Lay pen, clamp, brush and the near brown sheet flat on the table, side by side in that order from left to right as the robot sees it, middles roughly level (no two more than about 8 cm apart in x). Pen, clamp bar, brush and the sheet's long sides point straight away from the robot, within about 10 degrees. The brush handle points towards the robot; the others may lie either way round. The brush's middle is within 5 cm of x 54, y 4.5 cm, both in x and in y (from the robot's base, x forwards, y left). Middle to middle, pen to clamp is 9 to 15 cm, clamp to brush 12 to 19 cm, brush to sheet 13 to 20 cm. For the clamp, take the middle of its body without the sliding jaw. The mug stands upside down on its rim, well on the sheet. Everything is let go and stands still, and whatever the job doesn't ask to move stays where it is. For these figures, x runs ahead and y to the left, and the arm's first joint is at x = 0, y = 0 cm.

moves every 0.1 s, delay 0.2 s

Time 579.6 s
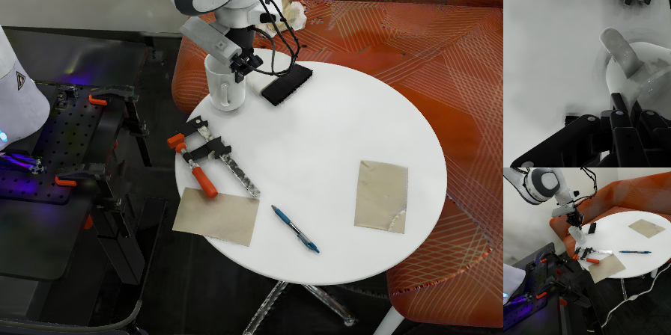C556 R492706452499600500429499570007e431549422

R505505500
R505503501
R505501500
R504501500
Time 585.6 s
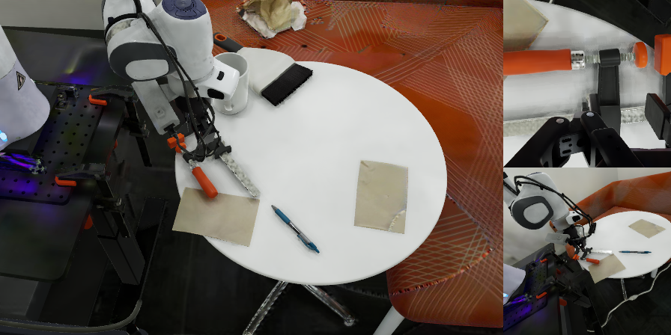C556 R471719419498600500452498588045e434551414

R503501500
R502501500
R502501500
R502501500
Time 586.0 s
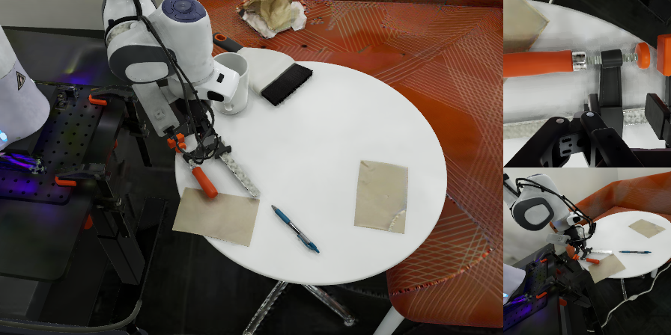C556 R471719419498600501453498588045e434552414

hold
hold
hold
hold
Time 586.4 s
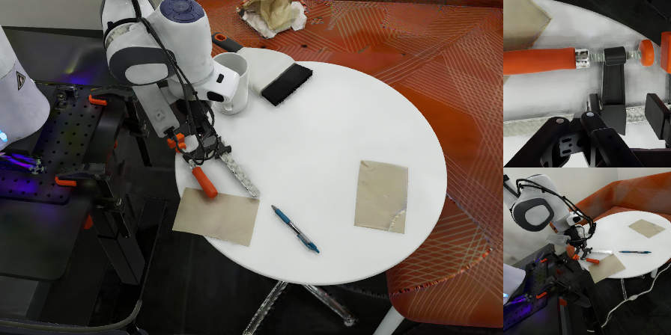C556 R472720419500600501453499588045e435553414

hold
hold
hold
hold
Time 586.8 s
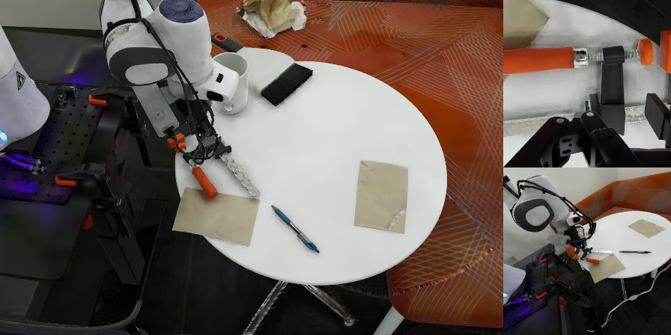C556 R472720419500600500453500588045e435553415

R498506498
R498514497
R498520497
R499523498
R501522499
R504520499
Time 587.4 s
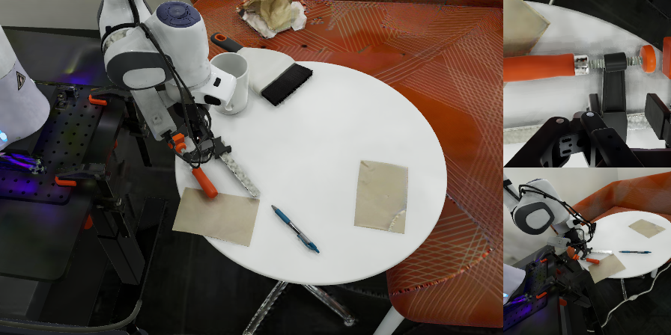C556 R470722418500600501453500589045e437555415

R506517499
R506515500
R506514500
R506514500
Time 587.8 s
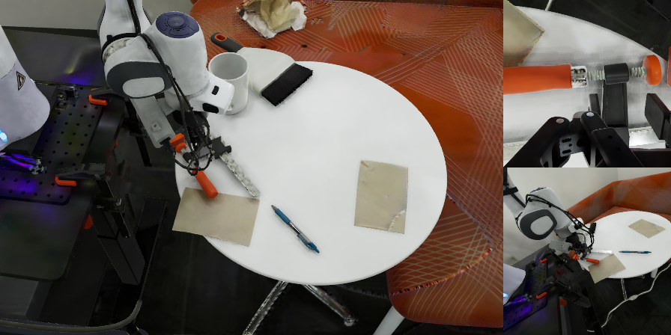C556 R469727418500600501453499588045e441559416

R506512500
R506510500
R505507499
R505505499
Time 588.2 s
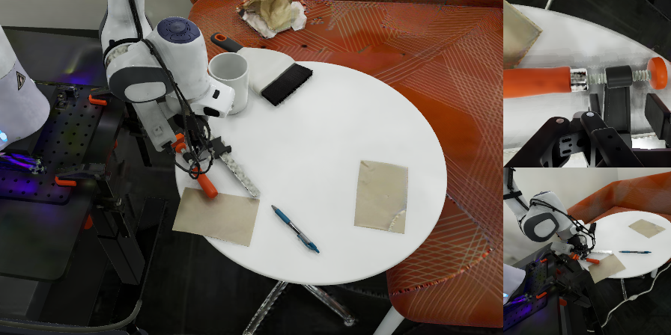C556 R470730418500600501453499588045e443562416

R505504499
R505503500
R504503500
R503502500
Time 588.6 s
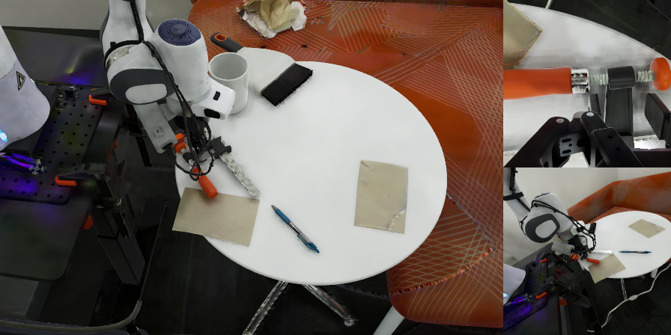C556 R470731418500600501453499588045e444563416

hold
hold
hold
hold
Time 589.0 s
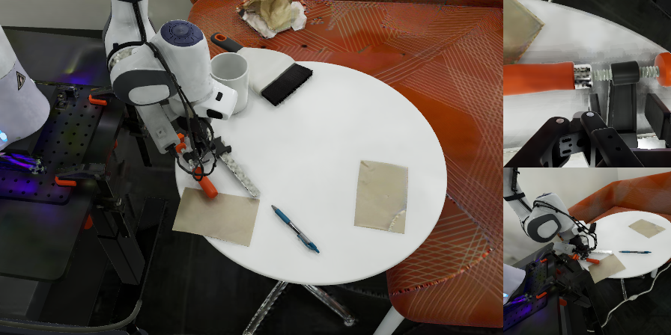C556 R471731418500600501453500588045e445563416

hold
R499499500499501501460
R499499500499500501460
R499499500499500501460
R499499500500500501468
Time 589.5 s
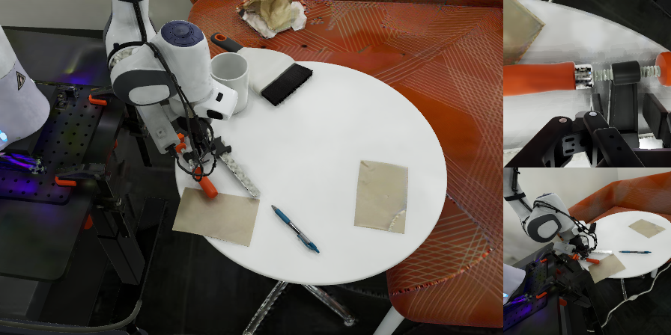C556 R471731418500600500453500588037e445563416

R499499499500500500475
R499499499500500500475
R499499499500500500475
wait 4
R499493499
R499488499
R499477499
R500466500
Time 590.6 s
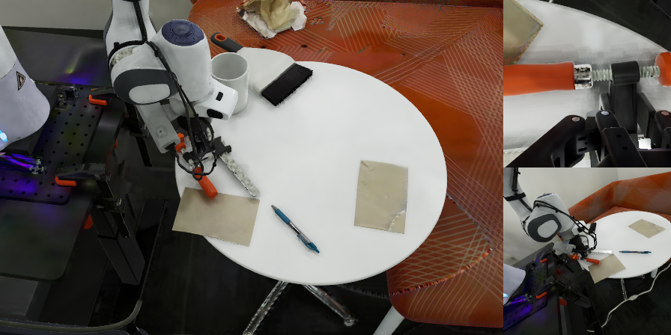C556 R471731418500600500453500588026e444563417

R501461501
R502459502
R502466503
R501474503
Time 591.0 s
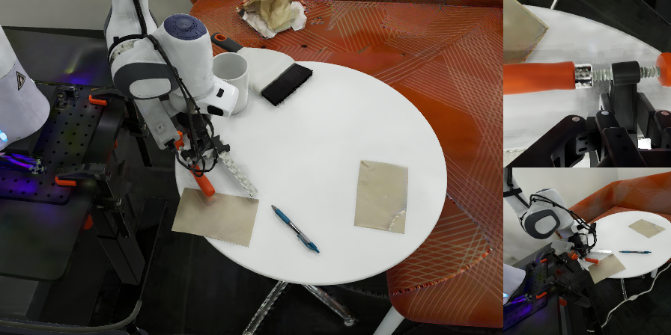C556 R470728417498600499454500589026e442560417

R501481503
R502485504
R502488503
R503491501
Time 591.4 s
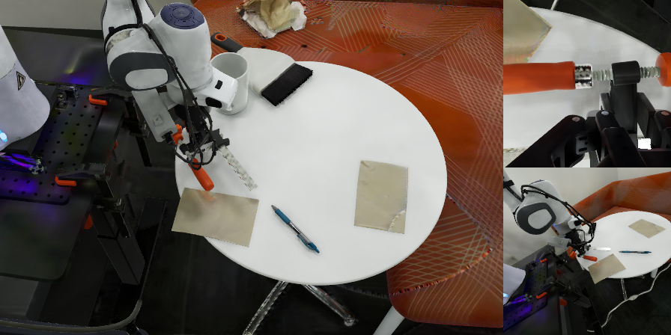C556 R470722417498600499454500589026e437555416

R502495500
R502499500
hold
R501502501
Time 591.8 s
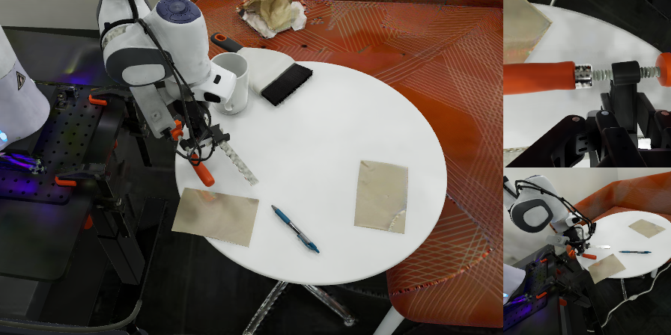C556 R471719418500600500454500589026e435552415

R501503500
R501503500
R501502500
R501502500
R501502500
R501502500
R501502500
R502494497
R503485493
R505466487
R507447480
R508431475
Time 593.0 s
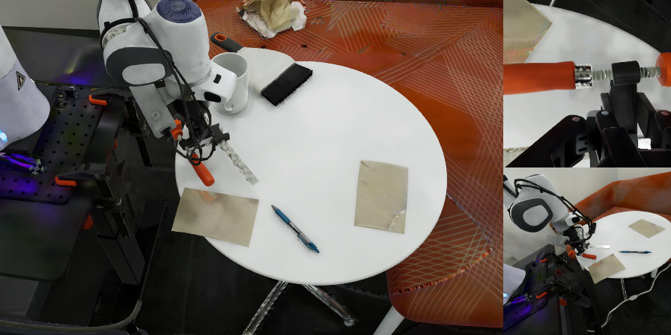C556 R471719418499600500453499588026e433551413

R506422471
R503419471
R500421474498502499490
R509430482498508499490
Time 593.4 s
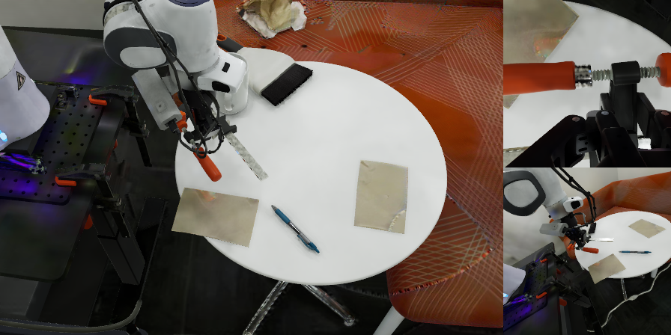C556 R475703411499600502453498588026e419542408

R519439490498514499490
R531458500499520499490
R540475508500525499490
R546489514502529499490
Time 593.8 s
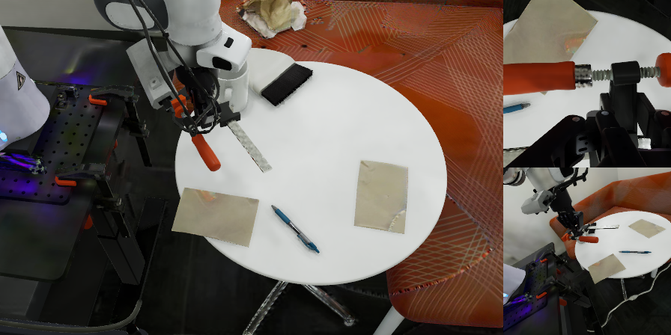C556 R478684405499600499460500591026e401534415

R549497516502530499490
R552501517502530500490
R554503517502530500490
R556503519502530500490
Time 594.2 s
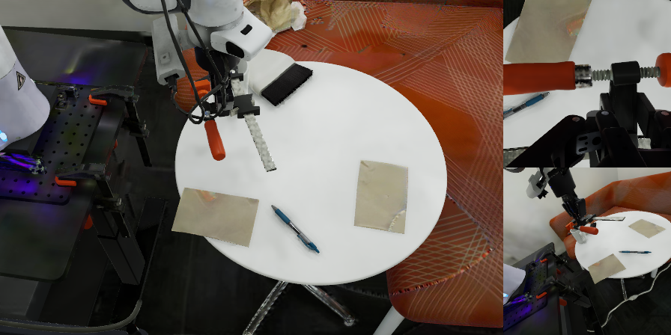C556 R488679407501600498484502599026e402534415

R556503518502530500490
R556503517502530501490
R555503516501530501490
R555503516501530501490
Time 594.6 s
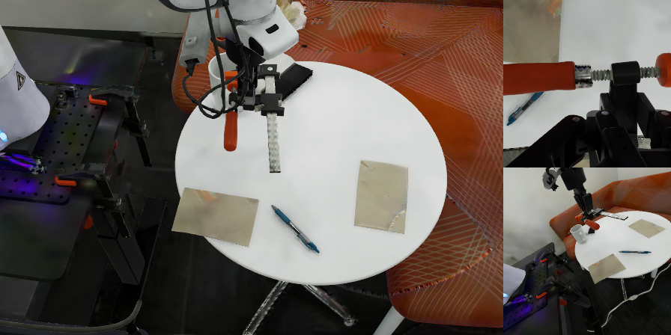C556 R501679411501600499513501599026e411538411

R555503516501530500490
R554504516501530500490
R553505516500530501490
R549511517500530501490
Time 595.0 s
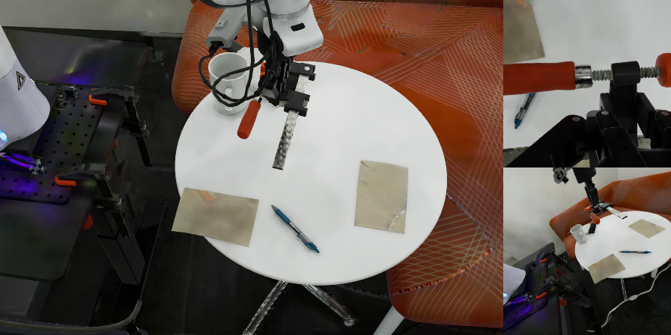C556 R514679415501600500540500592026e419542410

R546517518500530501490
R540526520500530501490
R534533521500530501490
R530538522500530501490
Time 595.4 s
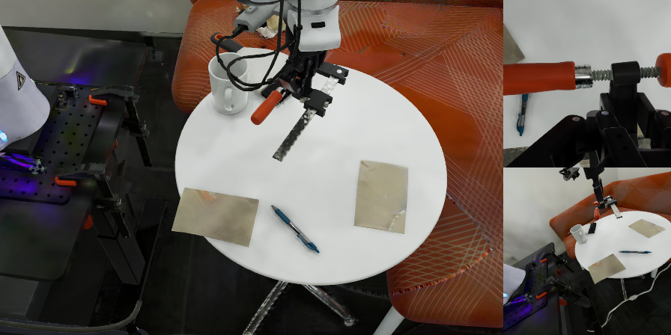C556 R525681419501600500564499577026e428547410

R529541522500530500490
R529541522500530500490
R530541522500530499490
R530541522500530499490
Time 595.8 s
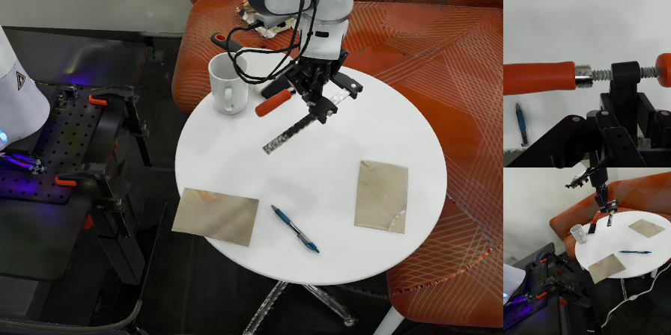C556 R531690424499600500583501556026e437554412

R529541523500530499490
R529541524500530499490
R528541525500530499490
R528542526500531498490
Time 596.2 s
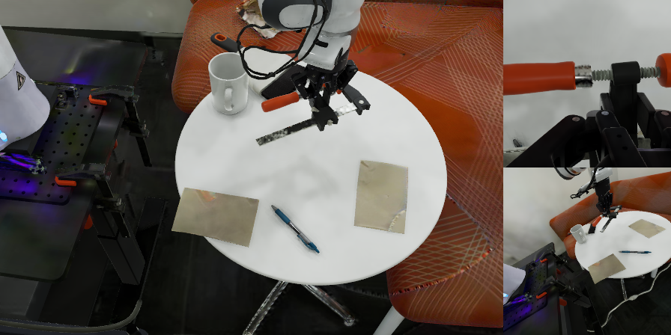C556 R536701429499600500595501531026e444563416

R528543526501531498490
R527544524501530498490
R526542522500527499490
R522535517500521499490
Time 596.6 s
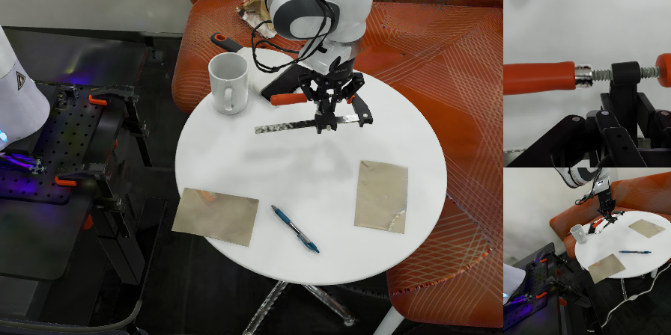C556 R541711435499600500600501503026e450572421

R518532513500514499490
R513528509500509499490
R510526507500507499490
R509523506500506499490
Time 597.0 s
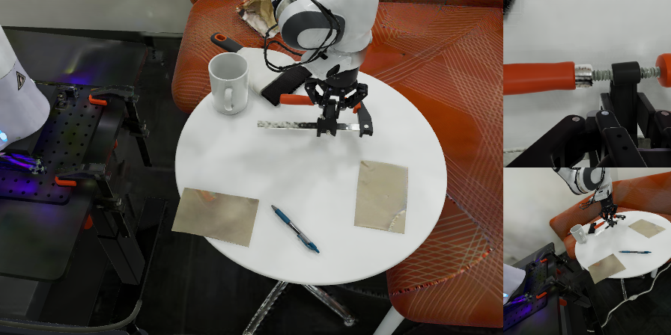C556 R545721439499600500599501485026e455581425

R508520506500505498490
R507518506500504498490
R506516507500503499490
R505516507501503499490
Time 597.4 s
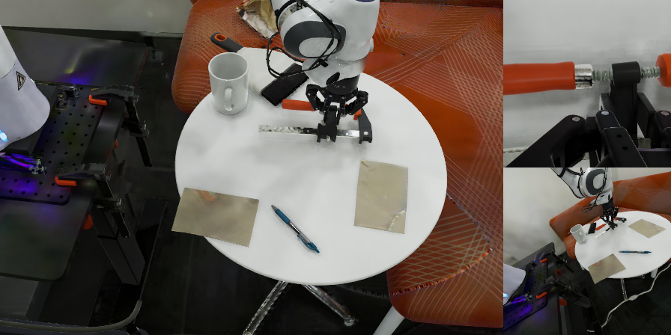C556 R546726438499600500598501483026e456586426

R505516506501503499490
R505515506500503499490
R505512506500503499490
R505510506500503499490
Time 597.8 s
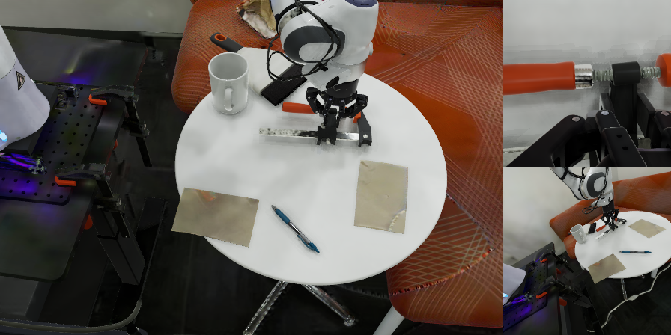C556 R546728439499600500598501482026e457588426

R505508506500503499490
R504507506500503499490
R504506505
R502505504
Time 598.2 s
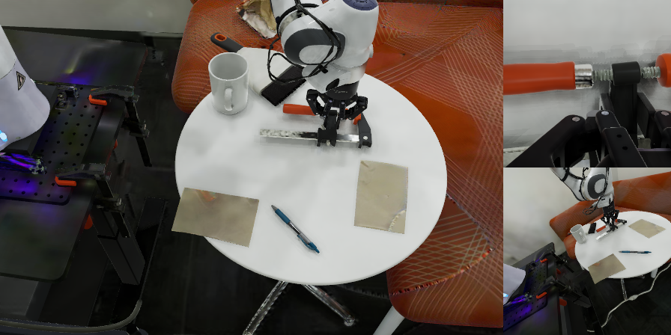C556 R547730439499600500598501482026e457589426

R501503502
hold
hold
R499500498
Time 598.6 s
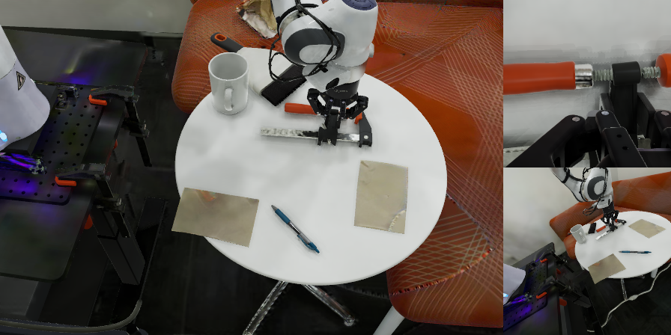C556 R547731441500600500598500480026e458591428

R499500498
hold
hold
hold
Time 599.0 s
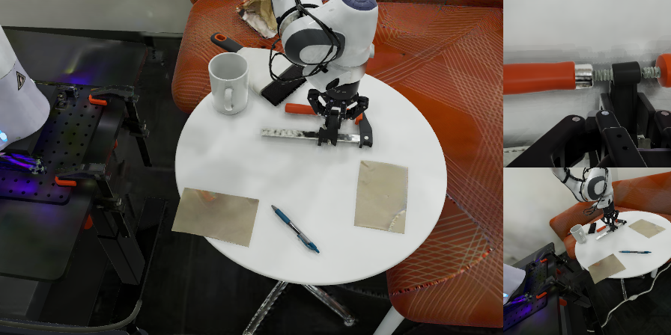C556 R548731440500600499598500480026e458591428

R499500500501500500523
R499500500501500500523
R499500500501500500523
R497501500501500500514
R494503500500500501506
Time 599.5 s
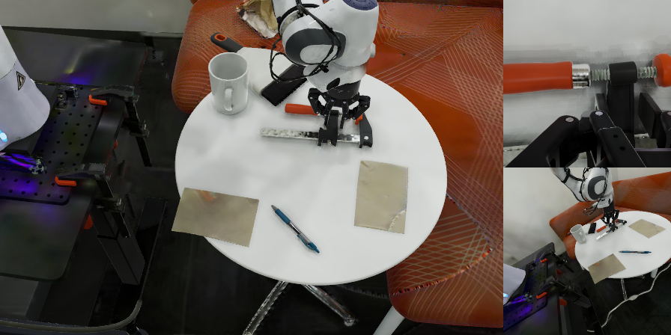C556 R548731440501600500598499480038e458591428

R493504501
R493504502
R494503502
R496502501
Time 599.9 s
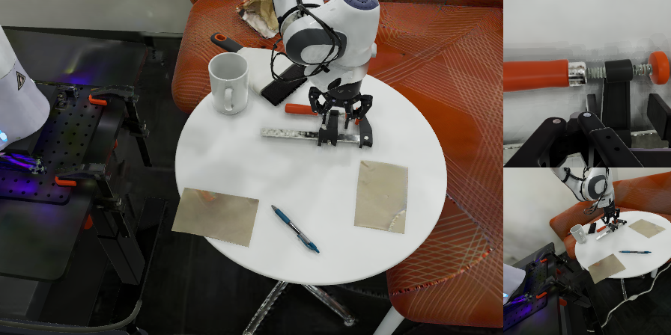C556 R549731440501600500598499479049e458591428

R498500501
hold
hold
R501490500
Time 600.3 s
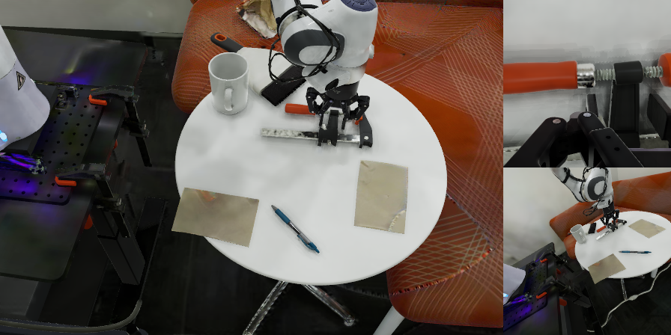C556 R547731440500600500598500480049e458590428

R500481500
R497467511500496500516
R493457522500492500516
R488461534500487501513
R483470541499484502500
R480480543498483502500
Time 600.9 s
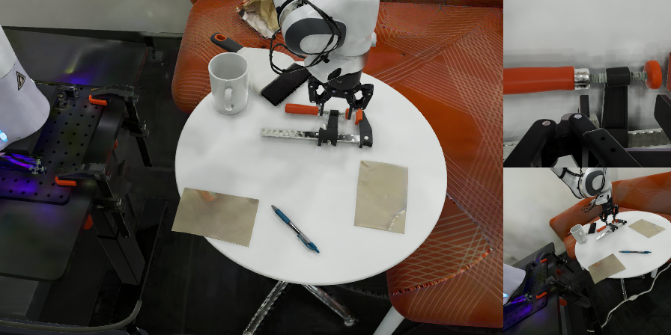C556 R548724444502600501598498482063e456586429

R483490529497486502500
R483493527497486502500
R484493527497484502500
R483491532497483501500
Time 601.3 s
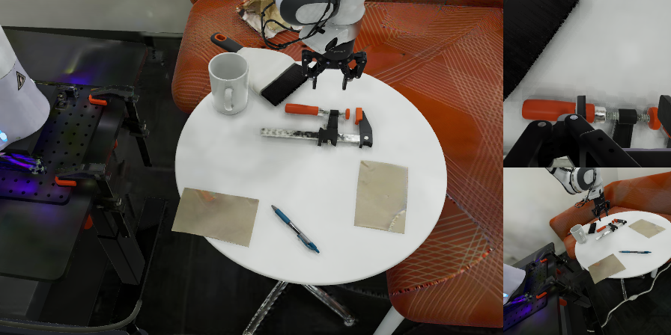C556 R544718458501600503600499496065e453580433

R487491524497486501500
R481492524497486501500
R476494524497484501500
R470495526497482501500
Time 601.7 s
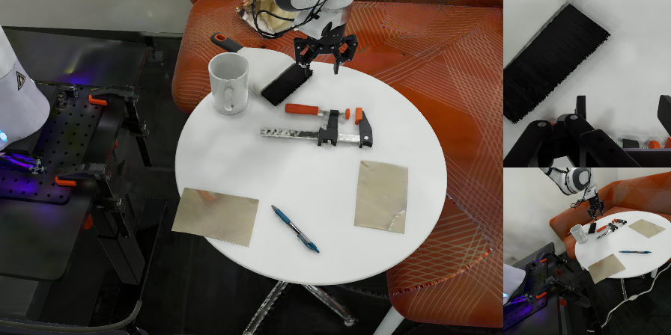C556 R540716469501600503600499509065e452579436

R476495519497486500500
R475495520498486499500
R473496521498485499500
R469497524498483499500
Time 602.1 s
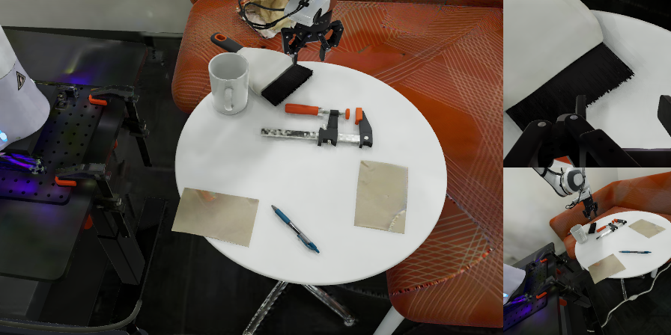C556 R533716478499600502598500522065e449576439

R476497518498486499500
R474497517498486499500
R471497517498484499500
R467498519498482498500
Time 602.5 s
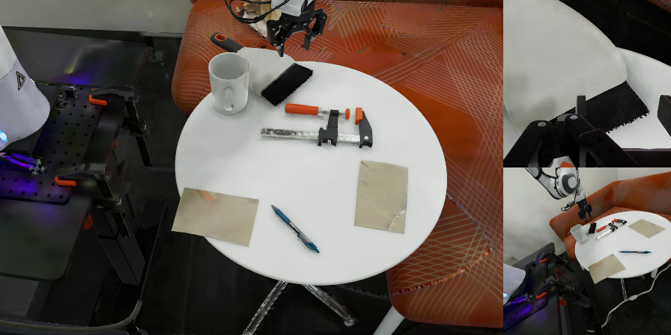C556 R524716486499600502594500535065e447574442

R474498514498486498500
R470500511498486498500
R467501507498485499500
R461503506498483499500
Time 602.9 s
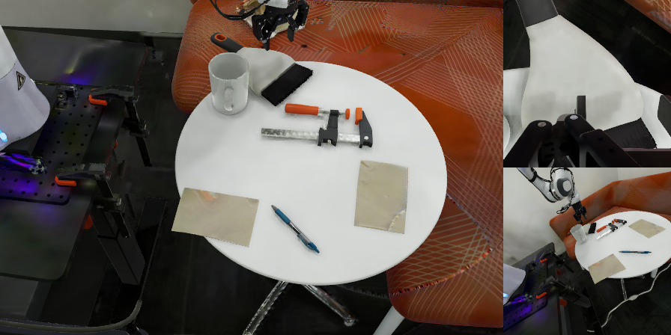C556 R515717492499600502588500547065e445571445

R469501503498486499500
R470500503499486498500
R473500503499487498500
R474500502499487498500
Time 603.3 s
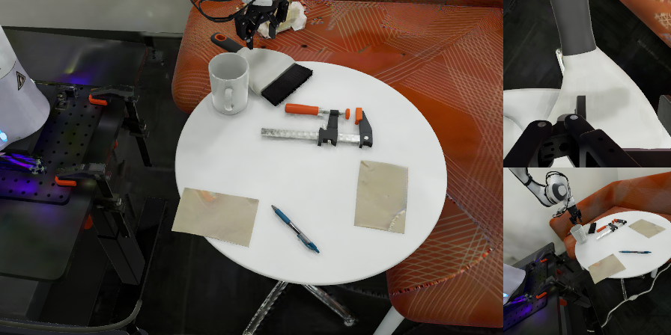C556 R504718496498600501582501558065e442569446

R477500502498489499500
R481499502498490499500
R490498501499492498500
R493497500499493498500
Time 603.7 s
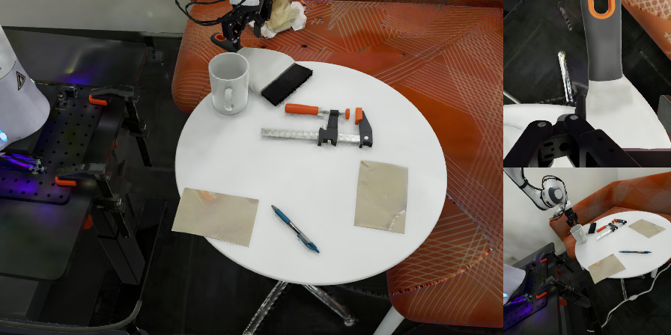C556 R496720497498600501575501566065e440567447

R495498499499494498500
R494498499499494498500
R494498500499494498500
R494498501499494498500
